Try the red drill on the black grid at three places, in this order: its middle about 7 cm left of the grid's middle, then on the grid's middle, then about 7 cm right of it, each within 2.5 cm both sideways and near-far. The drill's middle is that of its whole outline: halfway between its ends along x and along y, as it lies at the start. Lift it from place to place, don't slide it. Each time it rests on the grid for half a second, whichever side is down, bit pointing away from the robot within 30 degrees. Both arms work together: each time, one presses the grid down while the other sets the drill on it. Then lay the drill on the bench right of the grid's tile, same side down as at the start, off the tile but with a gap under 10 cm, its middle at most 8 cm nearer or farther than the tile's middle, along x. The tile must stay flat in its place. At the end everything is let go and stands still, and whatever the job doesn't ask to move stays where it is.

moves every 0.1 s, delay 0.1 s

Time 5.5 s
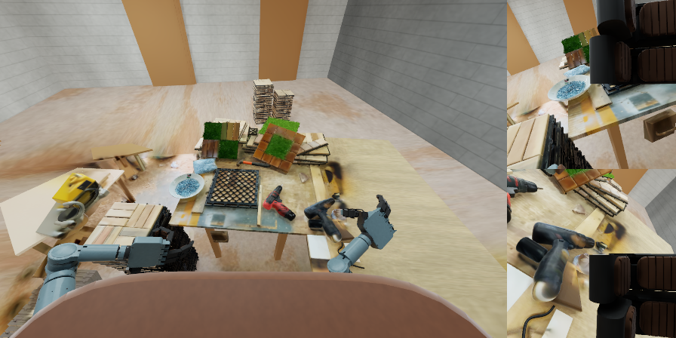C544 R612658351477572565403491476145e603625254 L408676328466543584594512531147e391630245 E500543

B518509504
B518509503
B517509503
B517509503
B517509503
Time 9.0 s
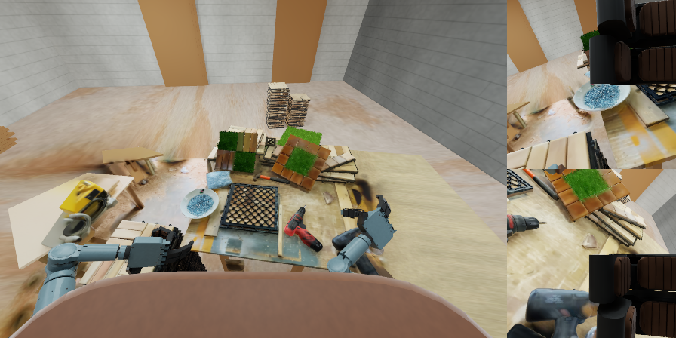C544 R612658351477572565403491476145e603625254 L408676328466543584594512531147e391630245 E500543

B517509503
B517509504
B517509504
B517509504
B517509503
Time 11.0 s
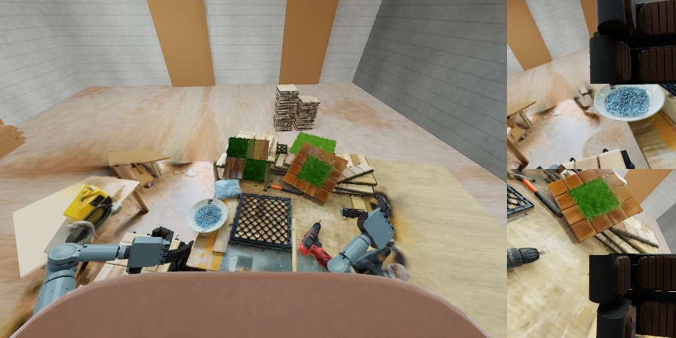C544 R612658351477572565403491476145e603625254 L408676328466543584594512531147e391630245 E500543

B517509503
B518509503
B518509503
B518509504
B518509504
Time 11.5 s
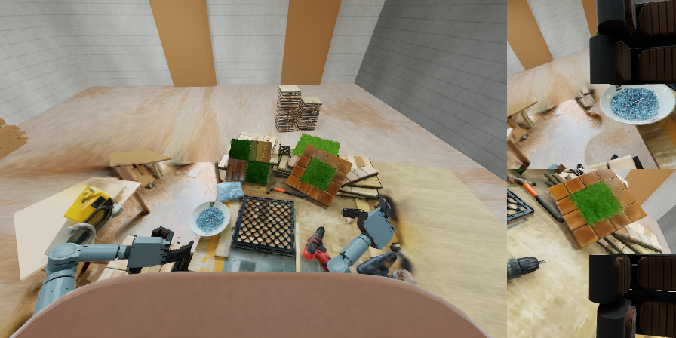C544 R612658351477572565403491476145e603625254 L408676328466543584594512531147e391630245 E500543

B517509504
B517509503
B517509503
B517509503
B518509503
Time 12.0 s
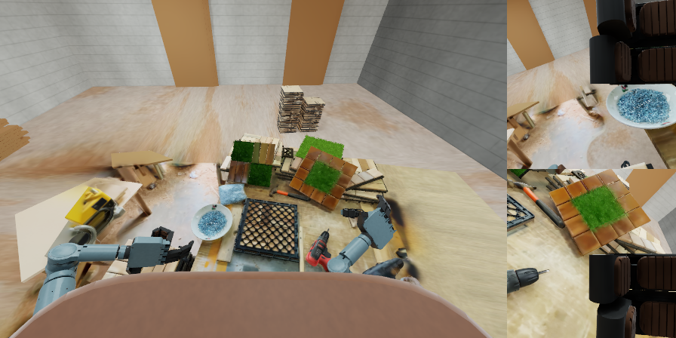C544 R612658351477572565403491476145e603625254 L408676328466543584594512531147e391630245 E500543

B518509503
B518509503
B518509504
B517509504
B517509503
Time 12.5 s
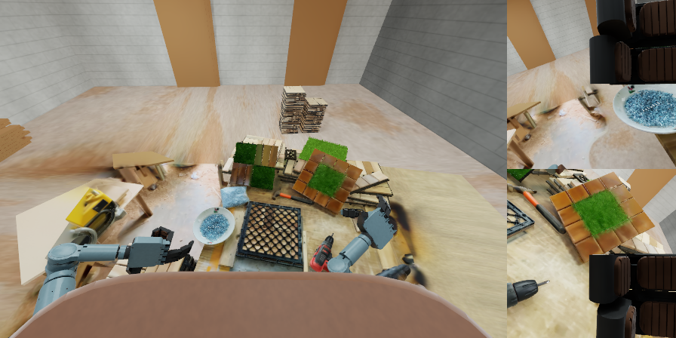C544 R612658351477572565403491476145e603625254 L408676328466543584594512531147e391630245 E500543

B517509503
B518509503
B513507503
B509505502
B505503501
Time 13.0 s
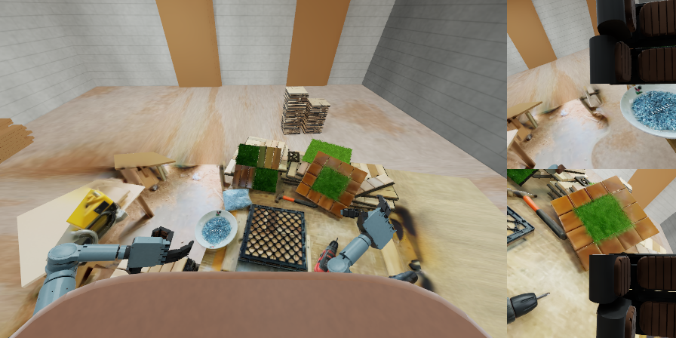C544 R612658351477572565403491476145e604625253 L408676328466543584594512531147e391630244 E500543

hold
hold
hold
hold
R499500497499499499465 L504499499498498499473
R498499494497498499465 L509498498496496497473
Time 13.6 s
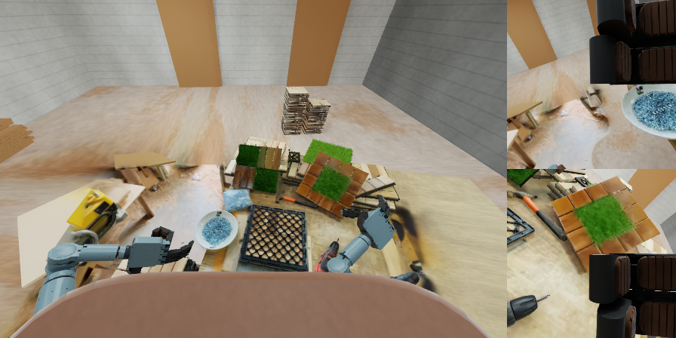C544 R612658351477572565403491476115e605626253 L409676327466545583594512532123e393630244 E500543

R495498487494497497500 L519495496493493494500
R493497482493496496500 L527493495489490492500
R491497477490494495500 L535490494487487489500
R489496473488493494500 L541488492485485488500
R487495469488492494500 L546488491482483486500
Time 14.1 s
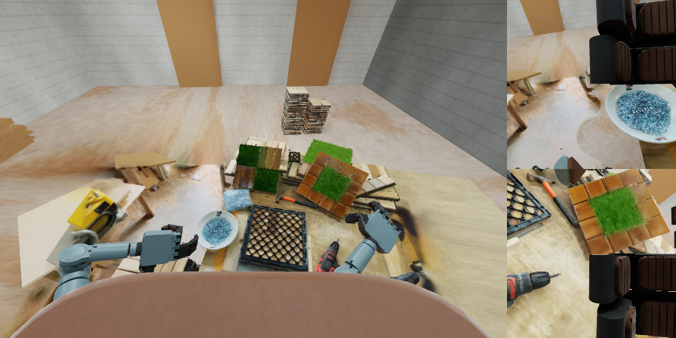C544 R607657340479584549405495468106e612626245 L424672323460568561587507549116e407630242 E500543

R487495467487492493500 L550487491481481485500
R486495466486491493500 L552485490481480485500
R485495465485491493500 L553485489480480484500
R486495466485491493500 L552486490480481484500
R486495467486491493500 L551486490480481485500
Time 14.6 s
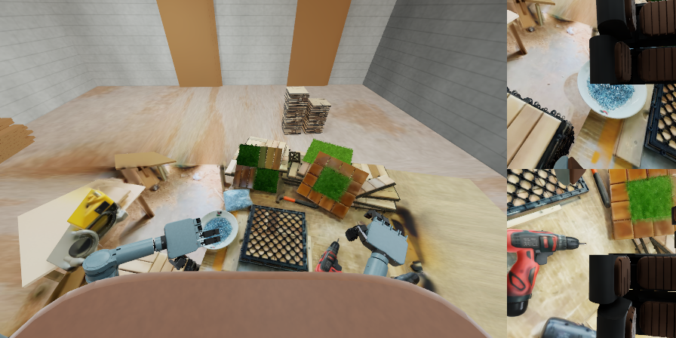C544 R600654322487597520411498454106e621625235 L451666318469594514565510576117e433625237 E500543

R487495469487492493500 L547487490482482486500
R487496472488493494500 L544488491483483487500e529479480
R492498485494496498500e501499494 L525493494490491492500e505495482
R494498488495497498500 L518495495494494495500
R497498491496498498500e500500497 L512497497495495497500e501497490
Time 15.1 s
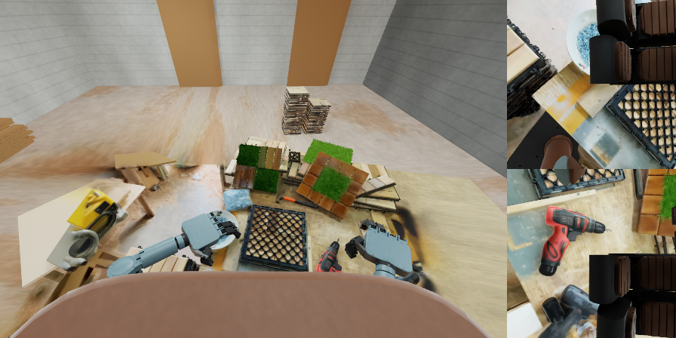C544 R595652310496600501417497445107e623624230 L469661314488598484547520586117e448616231 E500543

R495498489496497499500 L518495496493494495500e502496488
R495499488495497497500 L516497496493494495500
R495499491496498498500 L514496497495495496500
R498499496 L507498498498497498500e498500493
L502499499e493505495
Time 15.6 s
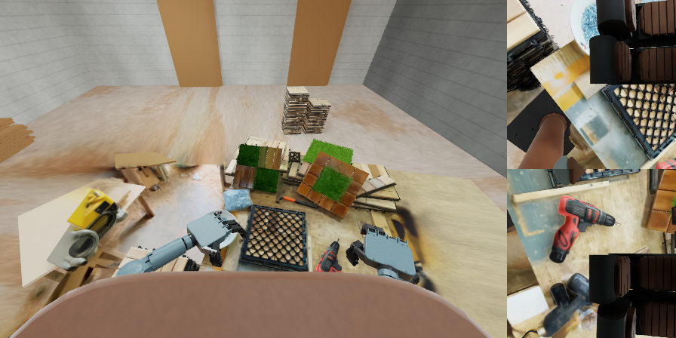C544 R593651306499600495419496442107e623624228 L476659312498596474541525588117e451613227 E500543

hold
hold
hold
R500507500e500507500 L500507500e500507501
R500514500e500514500 L500514500e500514501
R500518500e500518500 L500518500e500518501
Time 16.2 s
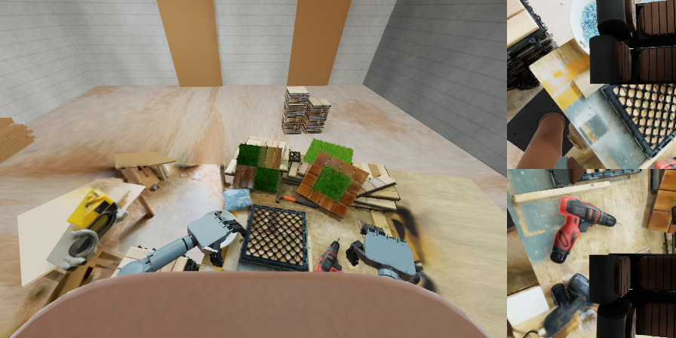C544 R593651306499600495419496442107e623624228 L476659312497597474541525588117e449614226 E500543

R500518500e500518500 L500518500e499519501
R500518500e500518500 L500518500e499519501
R500518500e500518500 L500518500e500518501
R500518500e500518500 L500518500e500518501
R500518500e500518500 L500518500e500518501
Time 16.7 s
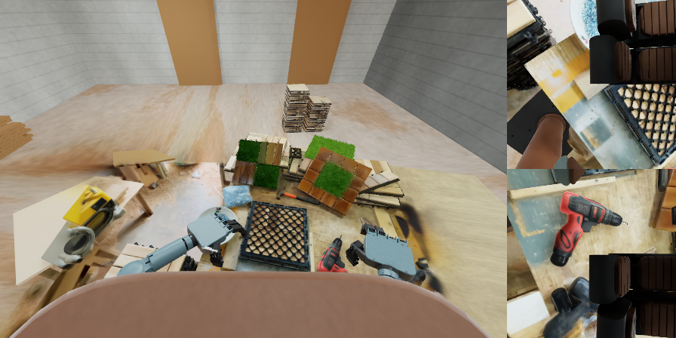C544 R593651306499600495419496442107e623624228 L476659312497597474541525588117e449614226 E500543

R500518500e500518500 L500518500e500518501
R500518500e500518500 L500518500e499518501
R500518500e500518500 L500519500e499518501
R500518500e500518500 L500519500e500518501
R500518500e500518500 L500518500e500518501
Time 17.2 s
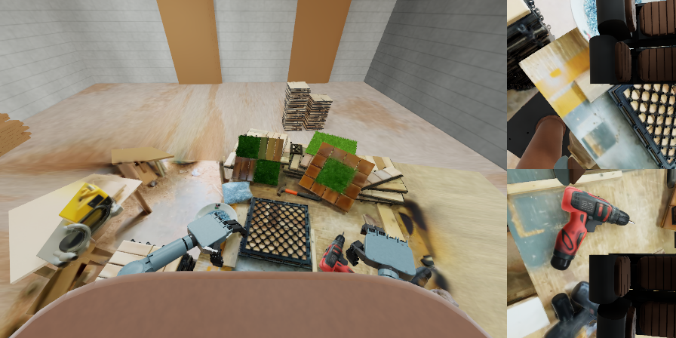C544 R593651306499600495419496442107e623624228 L476659312497597474541525588117e449614226 E500543

R500518500e500518500 L500518500e500518501
R500518500e500518500 L500518500e499518501
R500518500e500518500 L500518500e499518501
R500518500e500518500 L500518500e500518501
R500518500e500518500 L500518500e500518501
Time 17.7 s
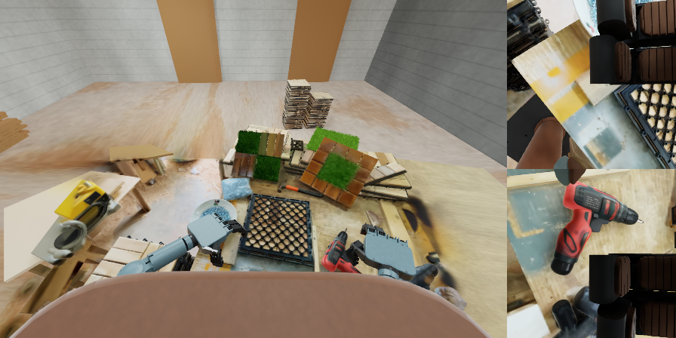C544 R593651306499600495419496442107e623624228 L476659312497597474541525588117e449614226 E500543

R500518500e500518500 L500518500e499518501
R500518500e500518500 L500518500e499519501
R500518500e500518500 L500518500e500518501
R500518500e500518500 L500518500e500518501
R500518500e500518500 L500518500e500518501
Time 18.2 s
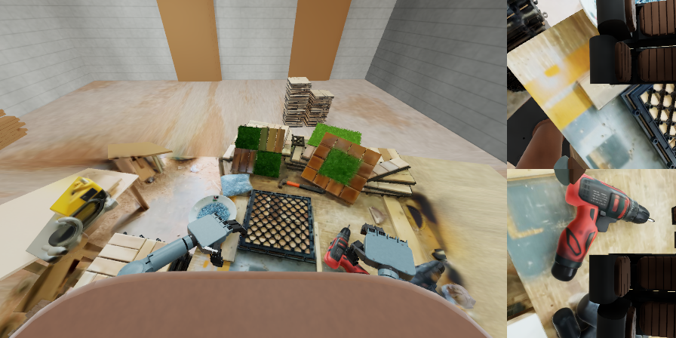C544 R593651306499600495419496442107e623624228 L476659312497597474541525588117e449614226 E500543

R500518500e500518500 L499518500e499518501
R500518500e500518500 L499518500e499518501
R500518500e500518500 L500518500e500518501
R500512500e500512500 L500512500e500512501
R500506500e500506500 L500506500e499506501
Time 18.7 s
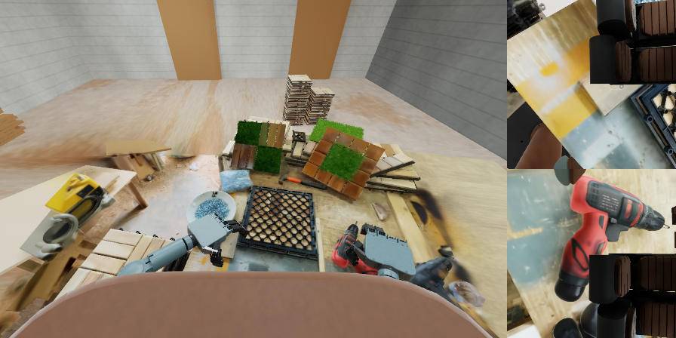C544 R593651306499600495419496442107e623623228 L476659312497597474541525588117e449613226 E500543

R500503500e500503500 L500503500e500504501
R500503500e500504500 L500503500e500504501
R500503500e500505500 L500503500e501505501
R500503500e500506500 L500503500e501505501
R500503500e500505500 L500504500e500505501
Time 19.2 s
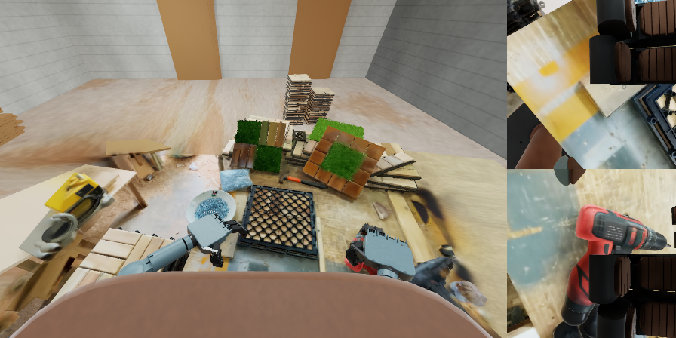C544 R593651306499600494419496442107e623623228 L476659312497597474541525588117e449614226 E500543

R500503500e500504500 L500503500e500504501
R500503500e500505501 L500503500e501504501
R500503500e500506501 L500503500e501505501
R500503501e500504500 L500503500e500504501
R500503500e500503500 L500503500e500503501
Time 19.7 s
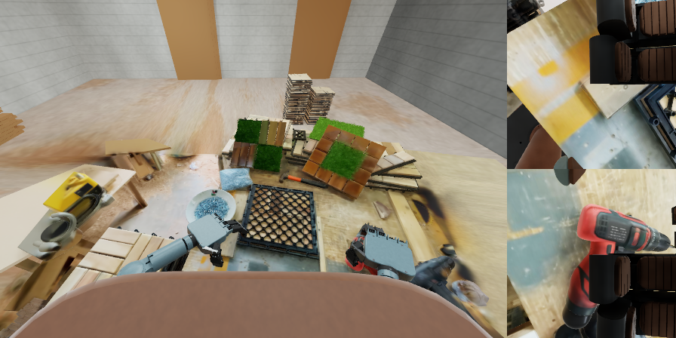C544 R593651306499600494419496442107e623624228 L476659312497597474541525588117e449614226 E500543

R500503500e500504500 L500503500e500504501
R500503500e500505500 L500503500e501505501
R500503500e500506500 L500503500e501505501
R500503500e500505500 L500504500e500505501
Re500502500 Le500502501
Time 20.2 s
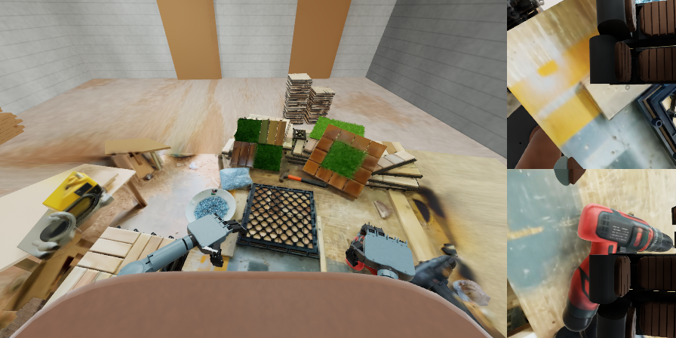C544 R593651306499600494419496442107e623623228 L476659312497597474541525588117e449614226 E500543

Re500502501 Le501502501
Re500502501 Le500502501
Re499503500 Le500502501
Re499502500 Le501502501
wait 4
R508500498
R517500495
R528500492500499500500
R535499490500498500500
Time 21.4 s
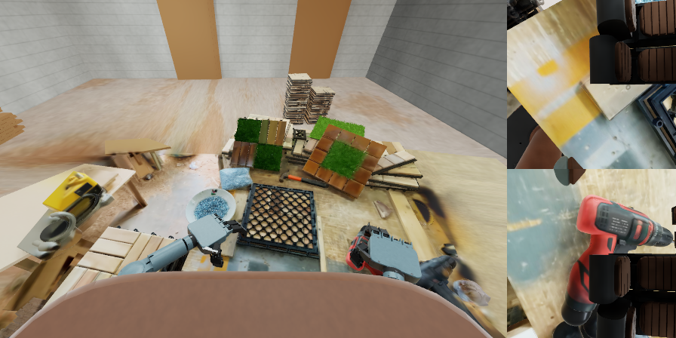C544 R599651304498600495419495441107e629620225 L476660312497597474541525588117e449614226 E500543

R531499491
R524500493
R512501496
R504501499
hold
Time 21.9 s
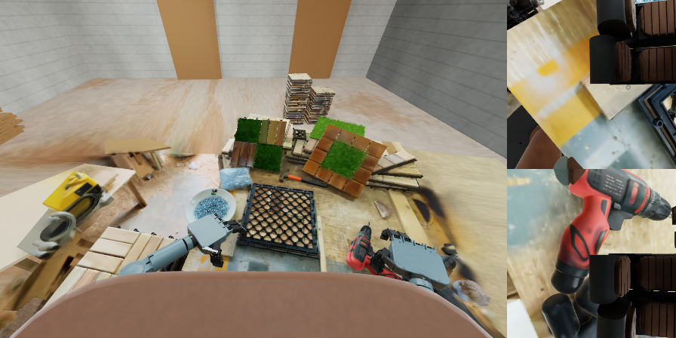C544 R609651301499600495420496440107e639613221 L476660312497597474541525588117e449614225 E500543

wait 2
R500506499499499498500 L501503498
R501512500499499496500 L502507496
R502521500500500495500 L502511494e484510489
R501528500500500494500 L503513493e479513486
R501531500499500495500 L502513493
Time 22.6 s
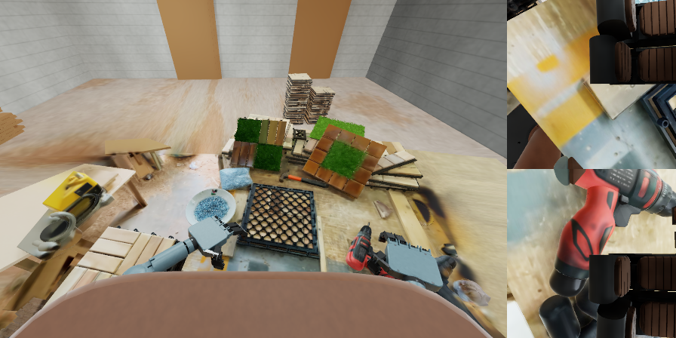C544 R610659301506600494420501440107e638615222 L476664310497597474541525588117e445616223 E500543

R501531501499500497500 L502510495
R500525501 L501507498e483510495
R500519500 L500505499e479512495
R499514500 L499506499
R499511501 L500504500
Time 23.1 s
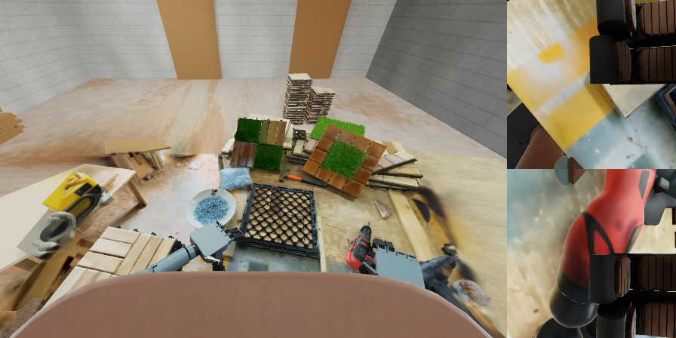C544 R610671301508599493420503440107e634617223 L477667308497596473541525588117e438620219 E500543

R499507501 L500503500
R499505501 L500503500e487507499
R499503500 L500502499e487507499
L499502499
hold
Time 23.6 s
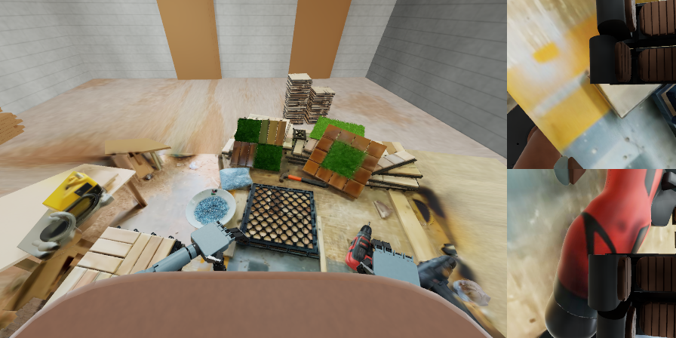C544 R610673302509599494420504440107e633618224 L477667309498597474541524588116e435621219 E500543

hold
R498501501500500500460
R497501502500500500460
R497501502500500500460
R497501502500500500461
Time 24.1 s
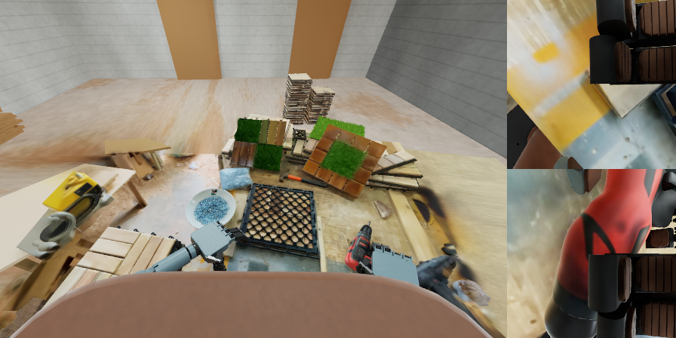C544 R610673302510599493420504440045e632618224 L477667309498597474541524588116e435621219 E500543

R497501501500500500486
R498501500500500501489
R499501500500500501489
R499501500500499500489
hold
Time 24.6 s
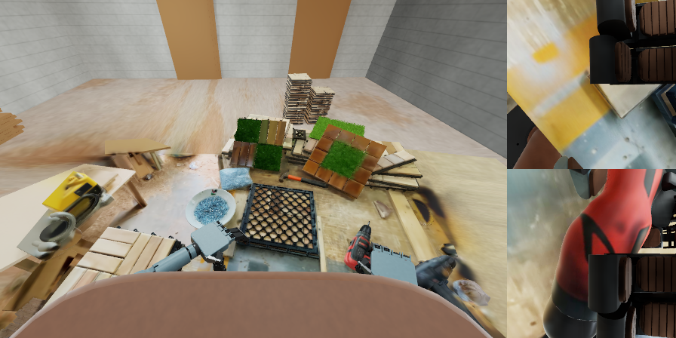C544 R609673302510599493420504440045e632619225 L477667309498597474541524588116e435621219 E500543

hold
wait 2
R499497500
R500493500
R500486501
R499481500
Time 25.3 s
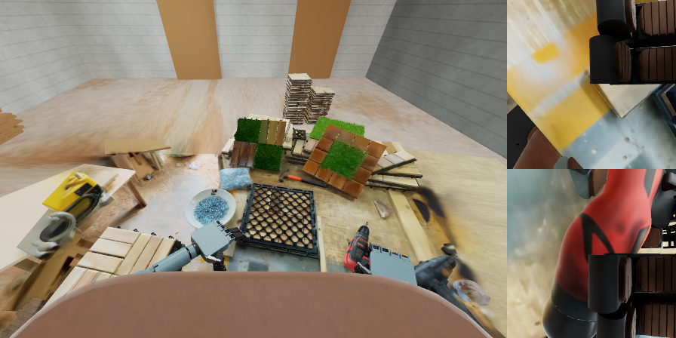C544 R608671302509599492421502439044e633618224 L478667309498597474541524588116e435621219 E500543

R498477501
R497476502
R489477507500498501490
R481479511500497501490
R472485517501496501490
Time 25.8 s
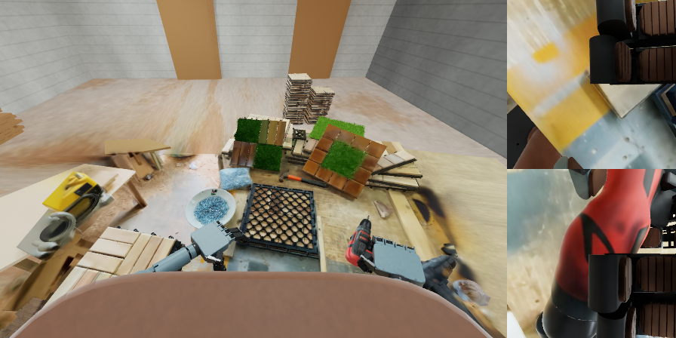C544 R604659304510599491422502437044e632619226 L478667309498597474541524588116e435621219 E500543

R464491520501494501490
R457495524501493501490
R452498527501492501490
R447499530501491500490
R444499532501491500490
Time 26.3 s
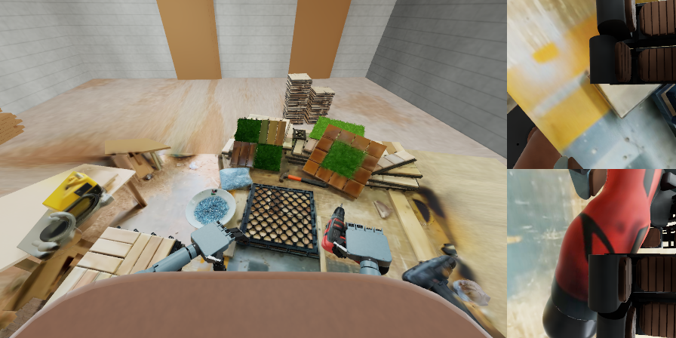C544 R581657317511599493432503427044e619624237 L478667309498597474541524588116e435621219 E500543

R442498533501491501490
R441498533500490501490
R441498533500490501490
R441498533501490500490
R443500532501491500490
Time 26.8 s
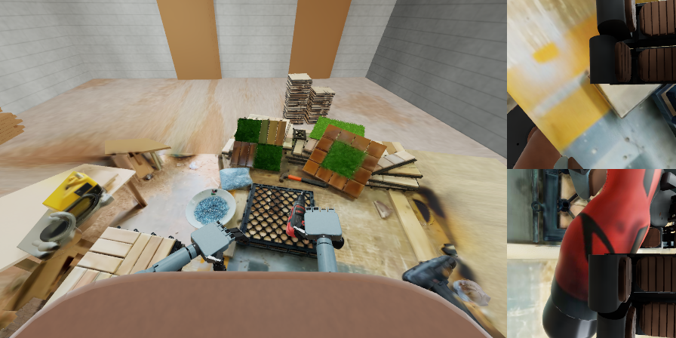C544 R550658335511599495446502416044e601625253 L478667309498597474541524588116e435621219 E500543

R446502530501491501490
R451504527501492500490
R456506525501493500490
R463507521500494500490
R470506518500495499490
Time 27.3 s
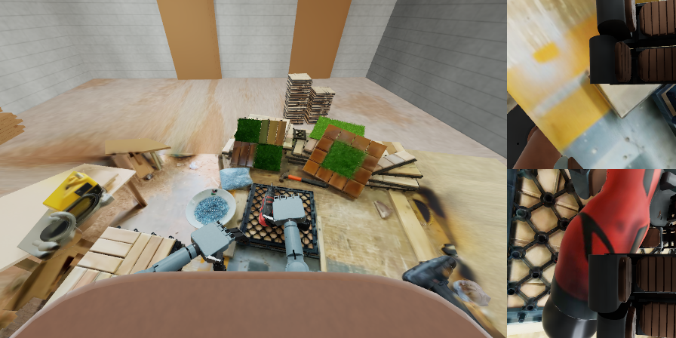C544 R526661348511599497459501409044e585620264 L478667309498597474541524588116e435621219 E500543

R479504513501496500490
R486502508
R494502504
R498500501
hold
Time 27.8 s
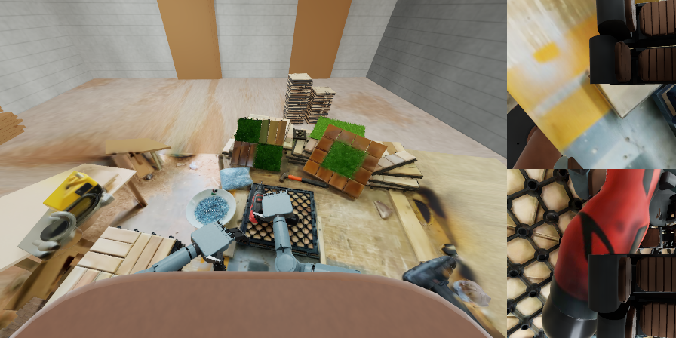C544 R519663352511599498462502408044e578617267 L478667309498597474541524588116e435621219 E500543

hold
R500502500
R500505500
R500508500
R499508500
R500507500
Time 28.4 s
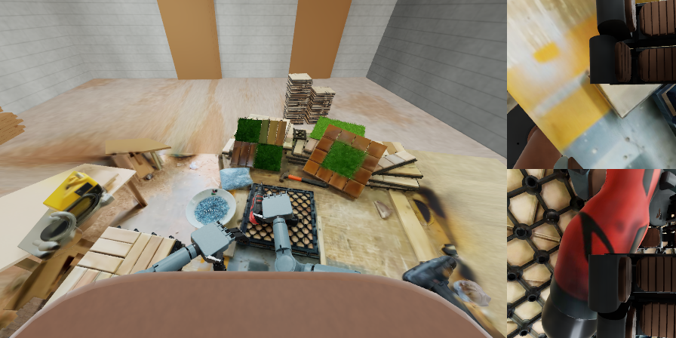C544 R519666352510599498461502408044e577617266 L478667309498597474541524588116e435621219 E500543

R500507500
R500505500
R500503500
hold
hold
